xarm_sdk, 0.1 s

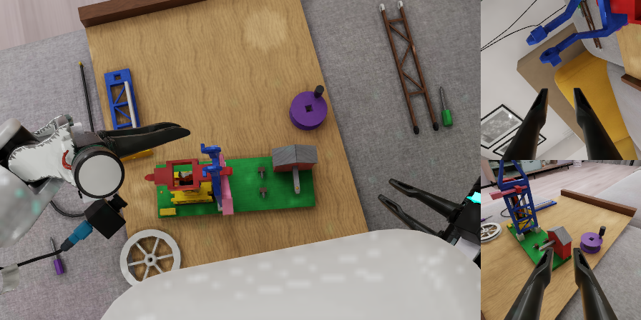R 209 -183 155, 72 65 -24, 67 -74 0, 18. L 315 58 249, 14 -95 -29, 46 32 -83, 23. Camera 163 17 781, 19 -4 -98, -20 -98 0
right.set_servo_cartesian([209.3, -182.7, 154.8, -179.4, -76.1, 41.8])
right.set_gripper_position(412)
left.set_servo_cartesian([315.2, 57.9, 248.5, -109.2, 28.8, 178.7])
left.set_gripper_position(523)

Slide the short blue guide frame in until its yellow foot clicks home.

right.set_servo_cartesian([208.2, -184.6, 154.1, -180.8, -75.7, 42.9])
right.set_gripper_position(407)
left.set_servo_cartesian([322.5, 55.7, 251.8, -103.6, 23.3, 185.7])
left.set_gripper_position(515)
